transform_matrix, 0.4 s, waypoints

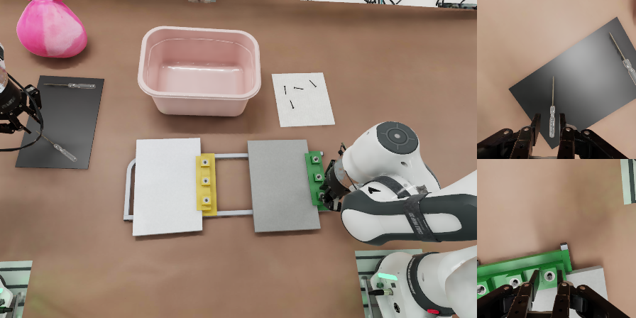R 227 -333 55, 0 1 -100, -98 19 0, 25. L 399 419 118, 0 0 -100, 80 -60 1, 27. Camera 10 -9 859, 37 -11 -92, -4 -99 10
right matrix: -0.191 -0.982 0.000 0.227 -0.982 0.191 0.009 -0.333 -0.008 0.002 -1.000 0.055; gripper: 0.025
left matrix: 0.597 0.802 0.004 0.399 0.802 -0.597 -0.004 0.419 -0.001 0.005 -1.000 0.118; gripper: 0.027

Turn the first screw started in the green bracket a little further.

right matrix: -0.214 -0.977 -0.001 0.227 -0.977 0.214 -0.002 -0.335 0.002 0.001 -1.000 0.065
left matrix: 0.595 0.804 0.005 0.399 0.804 -0.595 -0.003 0.419 0.001 0.005 -1.000 0.117
